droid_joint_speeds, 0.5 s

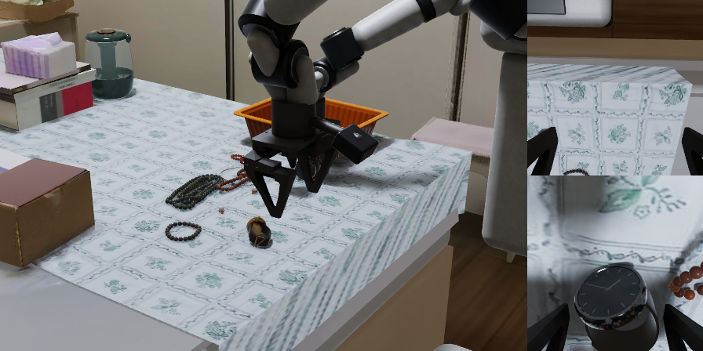R joints -54 35 -75 -84 -8 34 -57, 461 -150 21, -1 -1 -100, 99 12 -1, 67. L joints -36 113 -49 -147 -53 -48 -39, 213 271 176, -2 -1 -100, -4 100 -1, 89. Camera -327 1080 616, 54 -74 -39, -81 -59 0

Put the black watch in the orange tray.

[0.00, 0.00, 0.00, 0.00, 0.01, 0.01, -0.01, 1.00, 0.00, 0.00, 0.00, 0.00, 0.00, 0.00, 0.00, 0.01]
